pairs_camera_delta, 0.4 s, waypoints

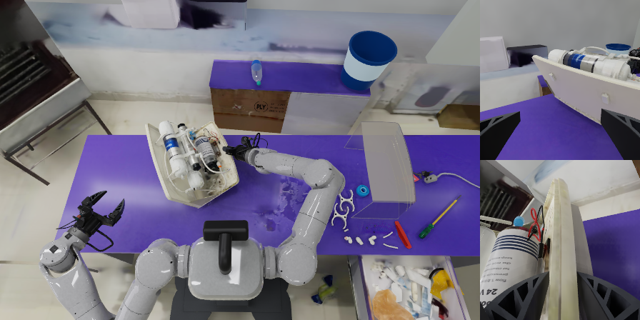R -69 -49 1352, -72 -23 66, 66 6 75, 27. L -483 143 1061, 39 -66 64, 91 37 -17, 90. Camera 1304, 1 -46 -89

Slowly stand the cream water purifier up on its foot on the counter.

R: position x=+15 y=+7 z=+25 rotation rx=-1.5 ry=-1.8 rz=+1.3 grip=-27 | L: position x=+0 y=+0 z=+0
